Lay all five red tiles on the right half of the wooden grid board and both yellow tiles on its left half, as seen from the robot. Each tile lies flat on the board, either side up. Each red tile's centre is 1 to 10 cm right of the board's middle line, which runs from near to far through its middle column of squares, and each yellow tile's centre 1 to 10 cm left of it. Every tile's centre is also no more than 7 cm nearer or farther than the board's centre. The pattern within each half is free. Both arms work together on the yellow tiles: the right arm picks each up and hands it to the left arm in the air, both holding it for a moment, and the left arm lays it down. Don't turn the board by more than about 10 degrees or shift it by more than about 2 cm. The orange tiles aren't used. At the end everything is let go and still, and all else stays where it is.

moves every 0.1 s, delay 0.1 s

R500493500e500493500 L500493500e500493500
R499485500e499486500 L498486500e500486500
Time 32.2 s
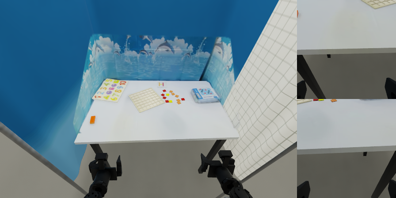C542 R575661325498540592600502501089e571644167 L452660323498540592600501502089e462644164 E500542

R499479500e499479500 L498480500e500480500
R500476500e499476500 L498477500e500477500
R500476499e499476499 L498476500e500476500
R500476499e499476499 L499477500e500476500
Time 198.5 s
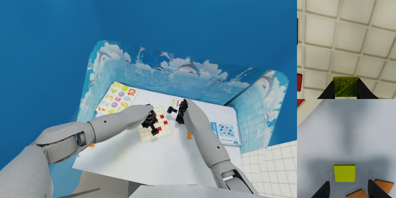C560 R554724335502600497541502591043e573649232 L497726328500600500412500453024e420622270 E500560

R494499498 L499497503
R501498500 L499497502
R504498501 L499497501
R503498500 L499497501
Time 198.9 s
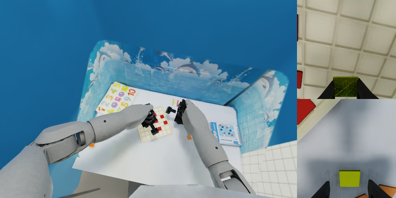C560 R552724334501600497541503591043e571649232 L497725329500600500412500453024e420622270 E500560

R502498500 L499498501
hold
hold
R500498500 L500498500
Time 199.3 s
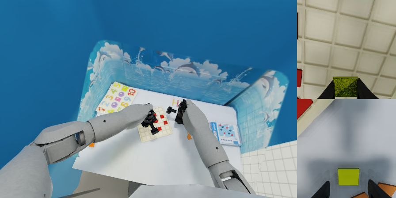C560 R552724334501600497541502591043e571649232 L497725329500600500412500453024e420622270 E500560

R500498501
hold
R500498500
R500498500
R500498500
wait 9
R500500500 L501500502
R500502500 L502501504
R500503500501499500500 L503502505
R500504500 L505501505
R499503500e491499499 L505500503
R499502500e490498500 L503500502
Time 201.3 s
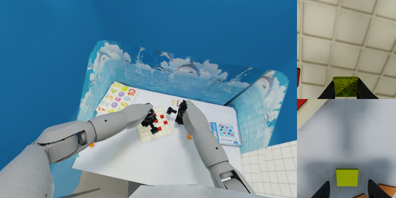C560 R553726334502600497540502592043e571649231 L497726331499600501412500452024e421622271 E500560

R496501500
R496501499
R498501500 L502498500
R499501500 L502498500
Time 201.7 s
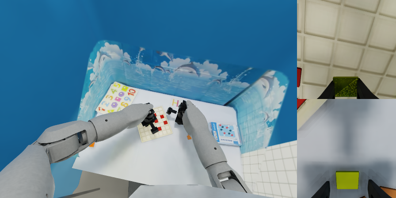C560 R553727334501600497541502591043e569649231 L497727331499600501412500452024e421622271 E500560

R499501500 L502498500
L501498500
R499500501
hold
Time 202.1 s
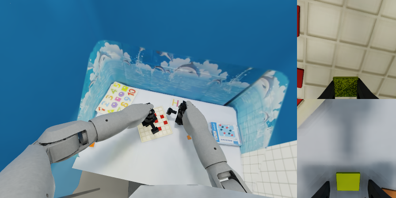C560 R553728334502600497540502591043e569649231 L498727331500600501412500452024e421622271 E500560

R498500501 L500498501
R498500501
R498500501
R500500500 L500500500
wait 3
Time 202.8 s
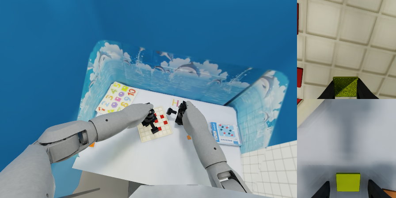C560 R553728334502600497540502592043e569649231 L497727331500600501412500452024e422622271 E500560

hold
R499501500500500500485
R499502500500500500485
R501502501501500499492
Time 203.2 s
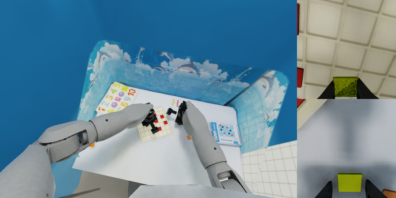C560 R553728333501600496540503591033e569649231 L497727331500600501412500452024e422622271 E500560

R502502502
R502502502
R501502501
R501502501
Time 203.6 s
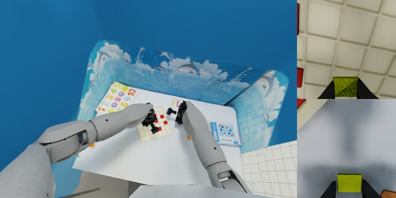C560 R553728334501600496540503591029e569649231 L497727331500600501412500452024e422622271 E500560

R501501501
R501501501
R501501501
R501502501
R501502501
R501502501
R501502501
R501502501
R501501501
R501501501
R502502501
R501502501
R501502501
R501501501
R501502501
R501502501
R501502501
R501501501
R501502501
R501502501
R502501501501500499491
R501502501501500499491
R501501502501500499494
R501500502
R502500502
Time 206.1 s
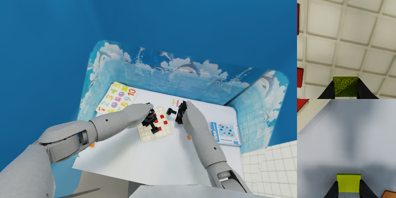C560 R553728333500600496541504591024e569649231 L497727331500600501412500452024e422622271 E500560

R502500501
R502500501501500499507 L500498500
R502500502
R502500502
R502500502
R502500501
L500498500
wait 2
R502500501
R501500502
R502500501
R502500502
R501500501
hold
R502500501
R502500501
R502500501
R502500502
R502500501
R502500501
R502500501
R502500501
hold
R502500501
R501500501
R502498501 L500498501500500500529
R502495502 L500498500500500500529
R502492501 L501497499497498499520
R501489501 L501495499494495497500
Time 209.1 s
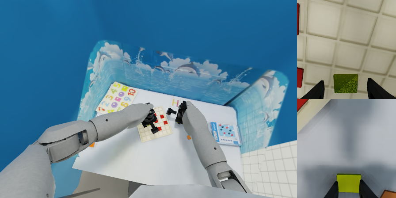C560 R553728333501600496540503591024e569649231 L497727331500600500412500452050e422622271 E500560

R500489500502499502500 L502493500489491495500
R500491501503498504500 L503492500486489494500
R500491499503496508500 L506492497485488494500
R500489499504495510500 L508493494485488494500
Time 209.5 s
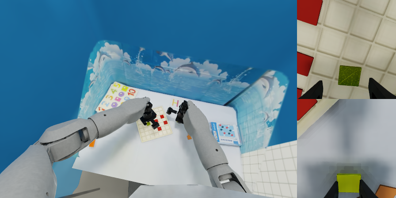C560 R552725334496600499538502593024e570649229 L498724332508599486419498441052e423622272 E500560

R501486499505495511500 L511494491485488493500
R500484499505495511500 L513494492485488493500
R497483497505494511500 L515494492484489493500
R495481497505494511500 L517494492484489493500
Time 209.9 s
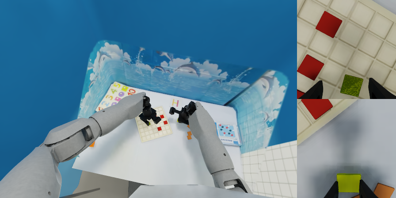C560 R552721333481598504531502595024e572650224 L502721330522592468430492429052e427624272 E500560

R493479495505495511500 L520493491485488493500
R492478494505495511500 L520493489485488493500
R490478492505494511500 L518491488484488494500
R488479490504494511500 L517490488484488494500
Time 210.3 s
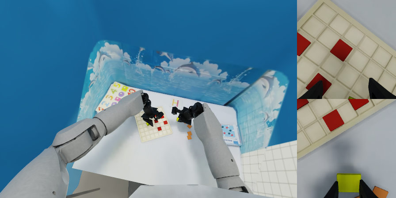C560 R549713332465593509523499597024e574650219 L509718328537581454441482421052e433626271 E500560

R487480490504494511500e495499486 L515487490485488493500
R487480491505494511500e494499487 L512485490485488493500
R485482491505495511500 L506485490484488494500
R482483489504494512500 L503485490484487494500
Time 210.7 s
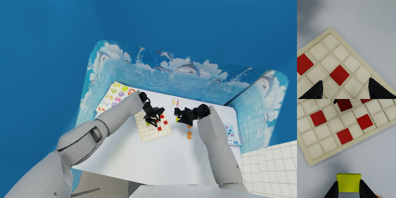C560 R545706329450586512516495599024e573651215 L514712325553566446453471417052e436629269 E500560

R484484489504494512500 L501485491484487494500
R487485491505494511500 L499486491484488494500
R488486492505494511500 L498487492485488494500
R486487492504494511500 L500487493485488494500
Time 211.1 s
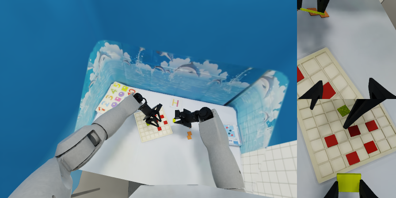C560 R539701325436576512508491599024e572651211 L516705322568548445464457418052e435631265 E500560

R486488493504495511500 L501488493484488494500e492502490
R487489494505494511500 L503489493484488493500e493502490
R488491494505494512500e505498498 L504490495484488494500
R489493494504494511500e506498500 L504492497485488494500
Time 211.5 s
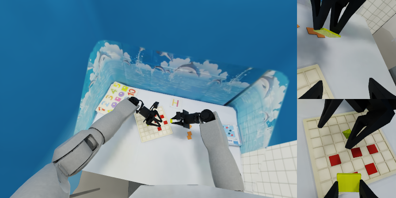C560 R533697323423563512502485599024e571651209 L518699321581529449472442423052e433633261 E500560

R491495495504494510500 L506494495484488494500
R491496496504494510500 L508496494484488494500
R491496497504494511500 L509496494484488493500
R492496498504494511500 L510496495484488493500
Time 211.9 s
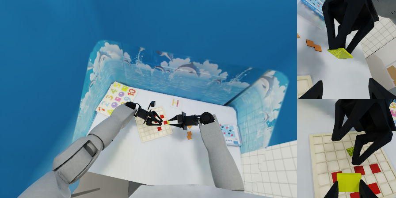C560 R529696320413549508497479598024e572651209 L519696321591511460479429433052e433636255 E500560

R492496500505495511500e508498509 L509498496484488493500e502507483
R492495502505495511500e510498511 L509498496484488493500e501507482
R495497501505494511500 L506499497484488494500
R499498501505494510500 L505499496484488494500
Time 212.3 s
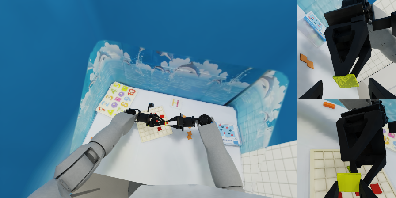C560 R524696319406533504494473596024e574651212 L522695321597495476482418446052e435640249 E500560

R499498502504495508500 L506499495484488493500
R498497502503496506500e515497511 L508500494484488493500
R499497502502498503500e519497507 L507500495487491494500
R503499501 L505499495490493495500
